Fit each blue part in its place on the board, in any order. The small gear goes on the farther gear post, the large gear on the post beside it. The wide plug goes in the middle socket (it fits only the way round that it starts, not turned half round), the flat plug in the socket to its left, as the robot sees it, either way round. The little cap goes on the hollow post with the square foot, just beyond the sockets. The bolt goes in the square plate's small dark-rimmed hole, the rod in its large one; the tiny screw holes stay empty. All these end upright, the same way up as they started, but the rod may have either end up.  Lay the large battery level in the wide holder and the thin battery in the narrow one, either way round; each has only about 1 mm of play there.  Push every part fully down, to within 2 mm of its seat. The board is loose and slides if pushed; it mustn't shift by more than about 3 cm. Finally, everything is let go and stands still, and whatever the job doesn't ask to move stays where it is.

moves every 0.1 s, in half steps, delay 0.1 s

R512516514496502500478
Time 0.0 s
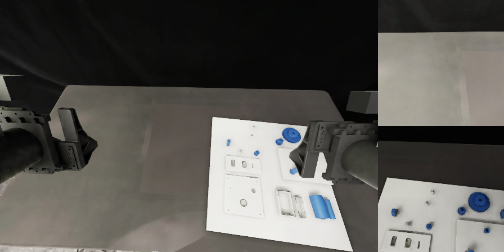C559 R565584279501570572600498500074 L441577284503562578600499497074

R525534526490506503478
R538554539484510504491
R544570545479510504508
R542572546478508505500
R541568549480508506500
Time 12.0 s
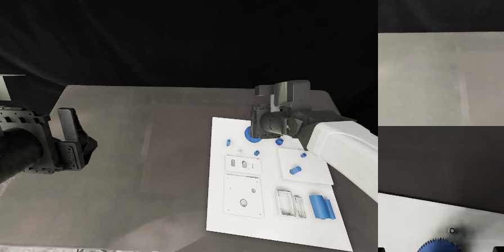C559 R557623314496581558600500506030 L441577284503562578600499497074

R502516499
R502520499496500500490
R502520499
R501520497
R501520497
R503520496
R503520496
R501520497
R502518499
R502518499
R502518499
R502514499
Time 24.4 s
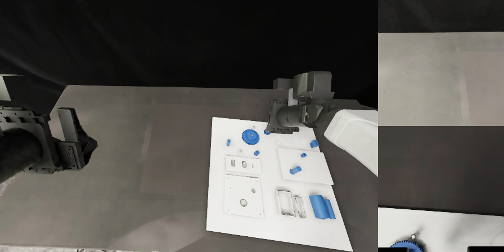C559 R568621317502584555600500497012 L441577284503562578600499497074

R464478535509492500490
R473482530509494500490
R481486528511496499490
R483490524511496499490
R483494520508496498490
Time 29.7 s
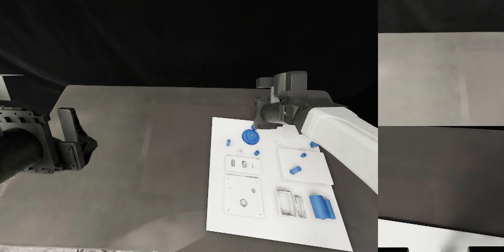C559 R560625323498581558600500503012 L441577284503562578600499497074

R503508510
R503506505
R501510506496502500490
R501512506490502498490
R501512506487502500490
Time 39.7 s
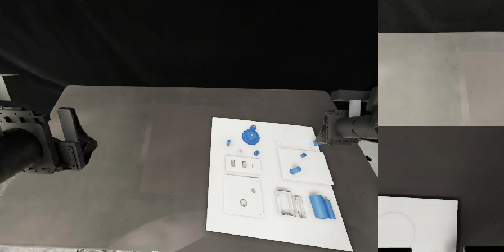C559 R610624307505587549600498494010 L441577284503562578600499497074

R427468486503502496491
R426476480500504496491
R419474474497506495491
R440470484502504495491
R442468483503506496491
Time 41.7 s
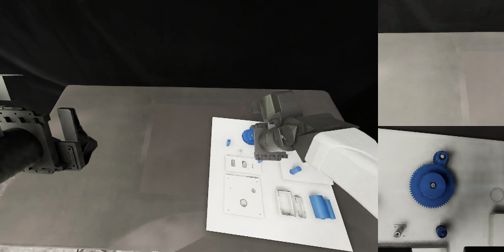C559 R555622291514593535599488493010 L441577284503562578600499497074

R460480492504506500491
R473488496504506500491
R480494501507504501491
R485498501505502502491
R487504500
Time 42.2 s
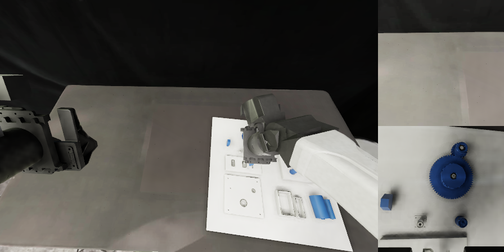C559 R548622289515592535599487491010 L441577284503562578600499497074

R487510493
R486514491
R486518489
R489514492
R492508493
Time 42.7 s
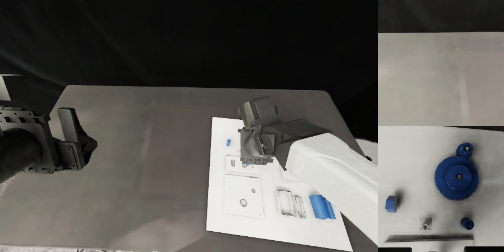C559 R547624289515592536599488490010 L441577284503562578600499497074

R495506494
R495506494
R495506494
R495506494
R495504496
R496502497
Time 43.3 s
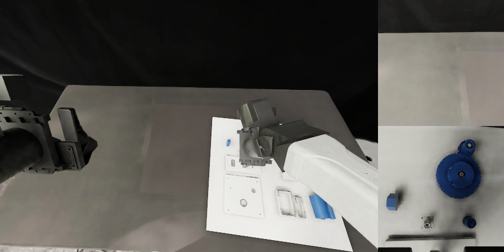C559 R546625289515592536599488491010 L441577284503562578600499497074

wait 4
R501504502499500498491
R501508502
R499512503
R498514501497500499491
R499512498
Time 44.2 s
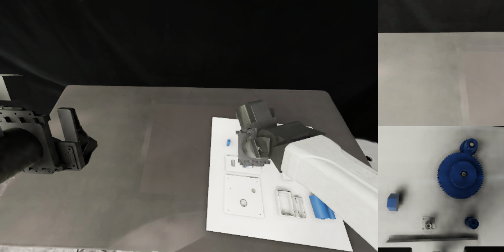C559 R546626289516592536599487491010 L441577284503562578600499497074

R502508499
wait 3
R498504501
R495504503
R494504505499500503491
R492504506500500504491
R488504508501498506491
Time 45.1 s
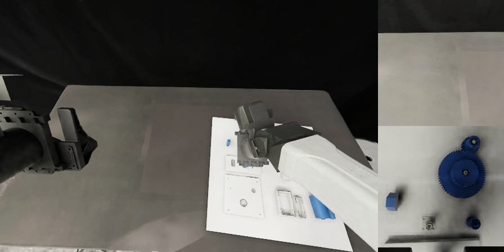C559 R546627289516592535599486491010 L441577284503562578600499497074

R487504509502498508491
R489506506499498507491
R492508502497500504491
R496508502504500507491
R498506501508502512491
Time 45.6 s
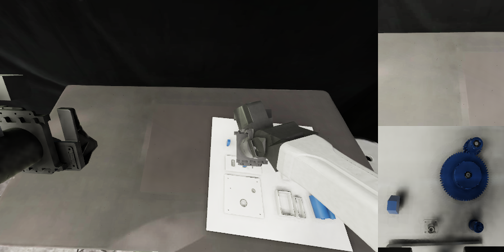C559 R545628290516592536599487490010 L441577284503562578600499497074

R500504500513502516491
R502504499514502518491
R503506496512502519491
R504504495510502520491
R503502494507500517491
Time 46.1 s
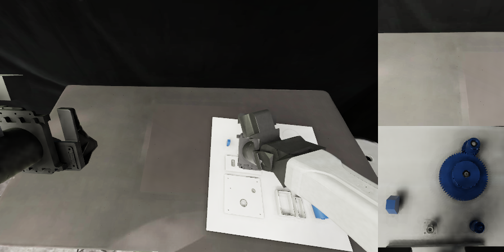C559 R546629289511589544599493489010 L441577284503562578600499497074

R502502495502500512491
R503502496499500507491
R503502496499500507491
R503502496499500507491
R503502496499500507491
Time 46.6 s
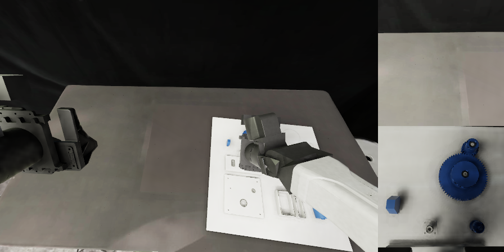C559 R546630289508588547599497488010 L441577284503562578600499497074

R503502496
R503502496
R503502496
R503502496
R501502497
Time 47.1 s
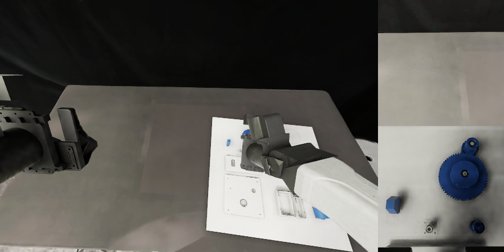C559 R546630289505588547599500488010 L441577284503562578600499497074

R501502497
R503502496
R501498497499500498526
R498496501500500500526
R498474505507500501522
R494448514516500505500
R491432518521498505500
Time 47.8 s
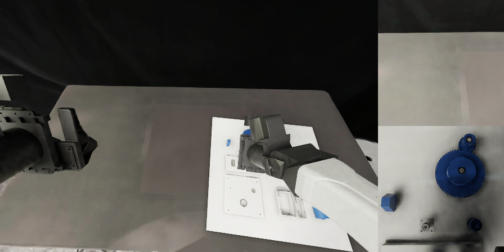C559 R547630288506589546599500488036 L441577284503562578600499497074

R491414522526500507500
R489418526522500504500
R489430526518500504500
R478446536503502501500
R467446553495502498500
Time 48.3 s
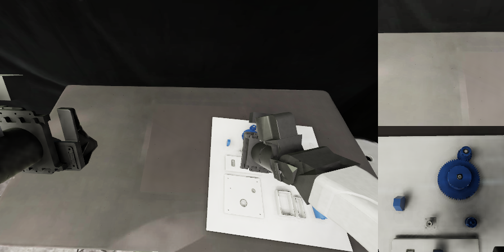C559 R546623288504587549599502488035 L441577284503562578600499497074

R456456575493504499500
R451474571492502497500
R453486558492502497500
R465482550
R472482546506504499500
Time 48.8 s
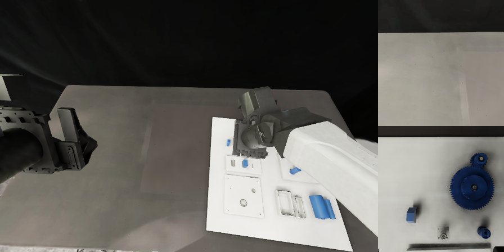C559 R541622294506593535599498487035 L441577284503562578600499497074

R476482540508502498500
R475486538508502498500
R475488535508500498500
R478488536508502498500
R478486536508502498500
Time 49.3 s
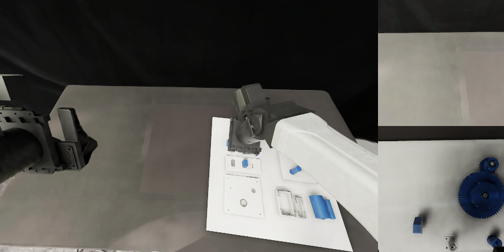C559 R539625297507594533599498486035 L441577284503562578600499497074

R479486533508500498500
R480482531508500498500
R483478527510500497500
R483474527511500499500
R483474527511500499500
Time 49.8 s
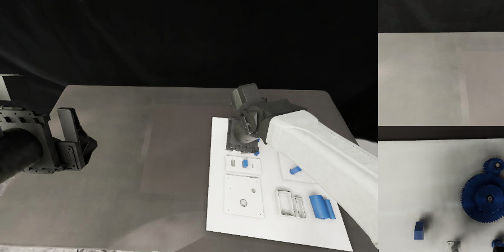C559 R539626298507595531599497485035 L441577284503562578600499497074

R483474529512500498500
R483474529512500498500
R485478523511500499500
R493486517506500499500
R500494509
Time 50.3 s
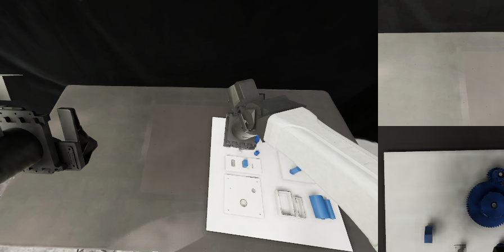C559 R537623301507593535599498485035 L441577284503562578600499497074

hold
hold
hold
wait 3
R496504513505500502500
R492508529511500503500
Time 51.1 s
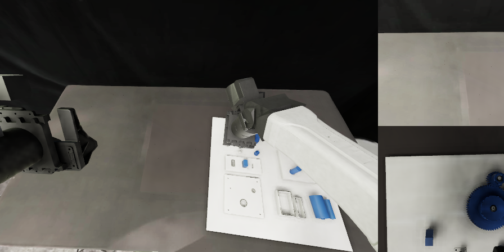C559 R537623302508593536599498485035 L441577284503562578600499497074

R489510535513500502500
R491512527508500503500
R493510522507500501500
R495510516
R497510508503500501500
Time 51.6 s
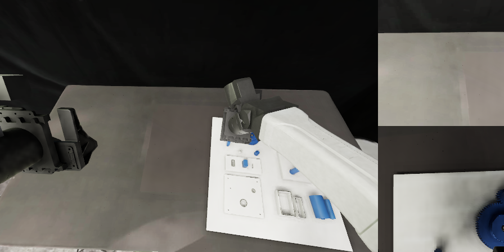C559 R535625308506590543599501485035 L441577284503562578600499497074

R498510501
R499514498497500499500
R499520498
R499518498496500500500
R499514498
